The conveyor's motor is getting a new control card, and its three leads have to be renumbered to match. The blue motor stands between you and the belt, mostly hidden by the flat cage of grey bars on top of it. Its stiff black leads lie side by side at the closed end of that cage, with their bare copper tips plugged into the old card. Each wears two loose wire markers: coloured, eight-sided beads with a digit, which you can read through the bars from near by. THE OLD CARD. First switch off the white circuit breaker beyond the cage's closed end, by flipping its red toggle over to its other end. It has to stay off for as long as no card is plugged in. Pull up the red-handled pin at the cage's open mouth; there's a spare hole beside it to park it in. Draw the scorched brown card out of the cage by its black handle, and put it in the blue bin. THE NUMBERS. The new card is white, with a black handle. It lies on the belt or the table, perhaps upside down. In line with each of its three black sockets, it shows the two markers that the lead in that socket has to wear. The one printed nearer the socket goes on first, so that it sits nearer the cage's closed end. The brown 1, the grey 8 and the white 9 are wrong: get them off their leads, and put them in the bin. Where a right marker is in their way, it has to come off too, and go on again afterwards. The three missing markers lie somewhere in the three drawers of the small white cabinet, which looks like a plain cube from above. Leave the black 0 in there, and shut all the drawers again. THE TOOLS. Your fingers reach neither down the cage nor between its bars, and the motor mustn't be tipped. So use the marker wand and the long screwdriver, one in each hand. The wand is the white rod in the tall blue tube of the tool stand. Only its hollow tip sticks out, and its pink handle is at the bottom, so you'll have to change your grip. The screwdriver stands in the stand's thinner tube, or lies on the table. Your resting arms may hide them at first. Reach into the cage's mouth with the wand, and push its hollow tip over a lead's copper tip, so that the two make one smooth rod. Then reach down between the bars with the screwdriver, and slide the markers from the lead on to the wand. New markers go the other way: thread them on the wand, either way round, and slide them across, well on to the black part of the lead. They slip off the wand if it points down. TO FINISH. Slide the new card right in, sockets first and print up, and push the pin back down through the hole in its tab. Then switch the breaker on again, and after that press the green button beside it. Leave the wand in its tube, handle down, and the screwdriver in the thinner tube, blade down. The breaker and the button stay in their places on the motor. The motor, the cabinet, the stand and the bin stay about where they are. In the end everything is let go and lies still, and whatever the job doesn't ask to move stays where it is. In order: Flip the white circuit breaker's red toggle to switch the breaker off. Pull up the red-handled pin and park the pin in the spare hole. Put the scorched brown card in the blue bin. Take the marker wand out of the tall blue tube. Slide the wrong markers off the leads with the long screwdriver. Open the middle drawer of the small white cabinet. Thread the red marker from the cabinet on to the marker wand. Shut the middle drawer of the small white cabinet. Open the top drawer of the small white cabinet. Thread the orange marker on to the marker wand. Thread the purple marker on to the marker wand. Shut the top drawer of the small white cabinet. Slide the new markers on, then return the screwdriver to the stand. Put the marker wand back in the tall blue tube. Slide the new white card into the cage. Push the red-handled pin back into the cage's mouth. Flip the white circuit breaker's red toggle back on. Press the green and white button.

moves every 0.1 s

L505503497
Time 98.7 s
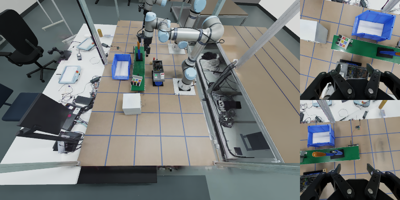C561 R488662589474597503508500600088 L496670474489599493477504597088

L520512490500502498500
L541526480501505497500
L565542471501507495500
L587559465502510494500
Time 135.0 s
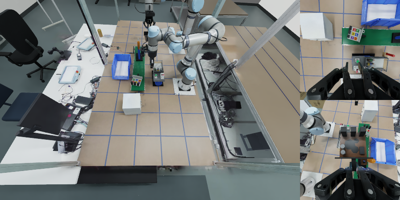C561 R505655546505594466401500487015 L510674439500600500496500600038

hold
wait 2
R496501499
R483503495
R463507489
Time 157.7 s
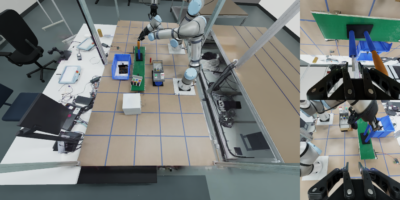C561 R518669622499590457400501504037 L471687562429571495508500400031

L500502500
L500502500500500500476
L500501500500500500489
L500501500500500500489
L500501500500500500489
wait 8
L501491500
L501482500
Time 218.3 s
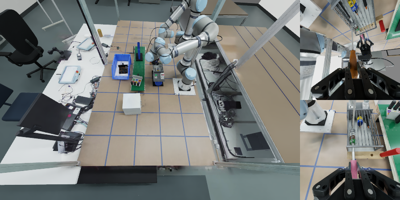C561 R542728530501590456400500497020 L543675494549541577416499554024

R500500507 L500479495
R500500507 L500481496
R501500508 L500480497
R501500508 L500479497
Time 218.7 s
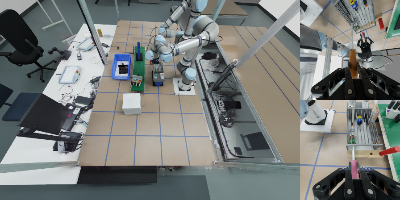C561 R542728532501590456400499497020 L543670493549541577416499554024

R501500508 L500477497
R501500508 L499477497
R501500511 L498479497
R500501514 L496482498500499500490
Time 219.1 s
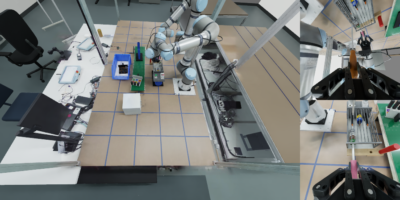C561 R542728534501590456400499497020 L543665492549541577416499554024

R500501517 L492486499500497500490
R500501520 L488488500500496500490
R500501521 L483491500500494500490
R501501522 L480492501500493500490
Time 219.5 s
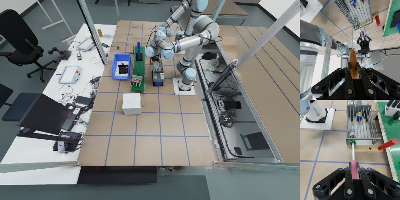C561 R541728538501590456400499497020 L541662492547541578414499552024

R501501522499500499490 L477494501500492500490
R501501522 L476494501500491500490
R501501522 L475495501500491500490
R500501522 L474495501500491500490
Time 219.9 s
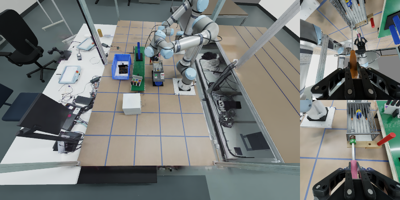C561 R541728543501590456400500497020 L535661493541541582411499545024

R500502522499500500490 L474495502500491500490
R500502523 L474495502500491500490
R501502523498499500490 L474495502500491500490
R501501523 L474495501500491500490
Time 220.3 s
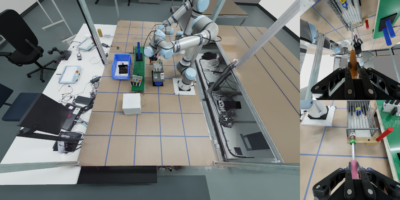C561 R541728549501589455400500497020 L529659494535541584408499538024

R501501522 L474495501500491500490
R501501522 L473495501500491500490
R500501522 L473495501500491500490
R500501521499500500490 L474495501500491500490
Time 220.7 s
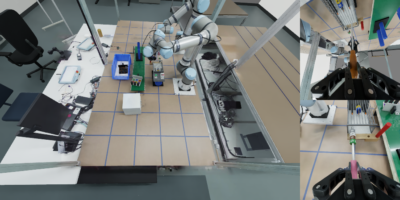C561 R541729554502589454400500496020 L523658494528541587405499531024

R501501517 L480496501500493500490
R501501516 L481496501500493500490
R501501515 L482496501500494500490
R501501514499500499490 L483497500500494500490
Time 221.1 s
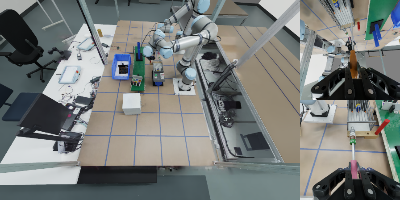C561 R541729558501589454400500496020 L519657495523541588403499526024

R501501513 L483497500500494500490
R501501513 L484497500501495499490
R501501512 L485497500501495499490
R501501511 L486498500500495500490
